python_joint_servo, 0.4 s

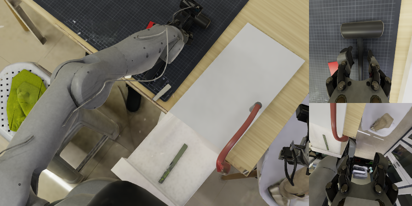R joints 34 -50 -26 -83 20 19 84, 470 -240 249, 0 -1 -100, 34 -94 1, 69. L joints -1 -80 52 -36 -50 14 -17, 678 241 25, 60 6 -80, 0 -100 -7, 41. Camera 205 15 1218, 17 13 -98, 60 -80 0
right.servo_j([0.589, -0.877, -0.454, -1.448, 0.350, 0.334, 1.469])
right.gripper.move(0.069)
left.servo_j([-0.011, -1.398, 0.905, -0.637, -0.872, 0.242, -0.288])
left.gripper.move(0.041)

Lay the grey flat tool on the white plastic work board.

right.gripper.move(0.070)
left.servo_j([-0.227, -1.295, 0.908, -0.937, -0.869, 0.306, -0.346])
left.gripper.move(0.042)
